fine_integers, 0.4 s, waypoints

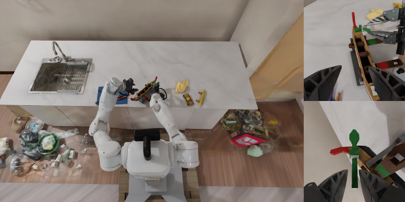R 634 -37 141, 92 11 -39, -40 41 -82, 19. L 593 112 182, 41 -55 -73, -85 -52 -8, 46. Camera -182 -29 1351, 48 1 -88, -2 -100 -2
63433,-3699,14094,-11550,16615,-6276,1855,59311,11151,18196,23151,-13386,9735,4624

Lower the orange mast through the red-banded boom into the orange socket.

60104,-4039,17083,-16642,14145,-7453,4972,60229,22543,6423,25301,-17082,6457,4520
